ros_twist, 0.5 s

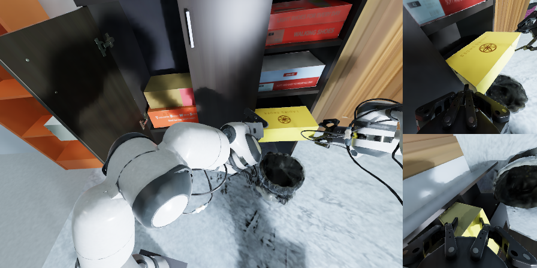R 733 -344 543, 63 54 -57, -76 27 -59, 62. L 682 -52 567, 71 -31 -63, -55 -80 -23, 0. Camera 48 2 1218, 64 25 -73, 24 -96 -12

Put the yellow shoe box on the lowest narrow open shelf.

right_twist: {linear: {x: 0.058, y: 0.023, z: -0.001}, angular: {x: 0.04, y: 0.01, z: 0.04}}
right_gripper: {position: 0.062}
left_twist: {linear: {x: 0.053, y: -0.022, z: 0.000}, angular: {x: -0.03, y: 0.00, z: -0.01}}
left_gripper: {position: 0.000}
